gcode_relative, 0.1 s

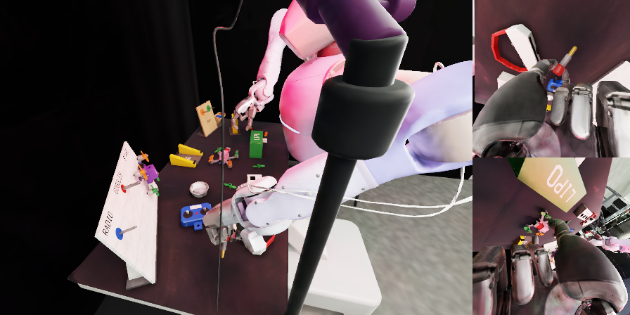R 349 -162 128, 1 35 -94, -100 4 1, 41, tips -54 -64 200, -51 -114 201, -28 -74 101, -8 -76 93, 11 -84 84. L 317 468 88, 3 8 -100, 100 -5 2, 20, tips -46 81 193, -45 110 193, -28 79 96, -7 80 91, 13 87 82. Camera 236 816 597, 12 -82 -55, -99 -15 0

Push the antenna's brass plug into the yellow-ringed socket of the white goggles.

T1 G91 G1 X-2.7 Y-4.9 Z0.9 A0.0 B0.0 C0.4 S39.7
T2 G91 G1 X-0.4 Y-1.5 Z1.6 A-1.1 B0.1 C0.5 S12.4
